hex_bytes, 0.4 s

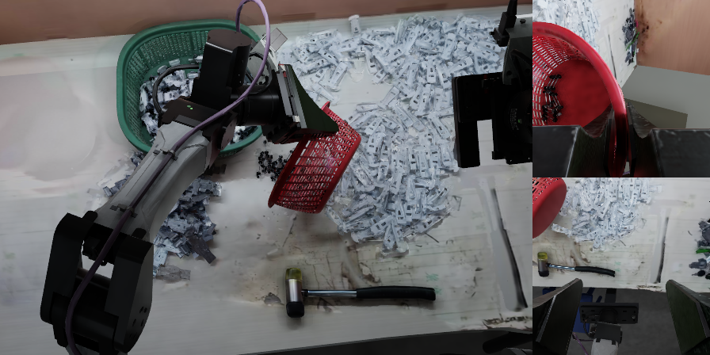R 280 644 315, -5 87 49, 99 -1 12, 87. L 90 769 406, 88 41 26, 43 -90 -6, 10. Camera 963, 0 92 39, 100 0 0

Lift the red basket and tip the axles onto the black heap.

8008008008008008000008607DC7A67287E1740FFF
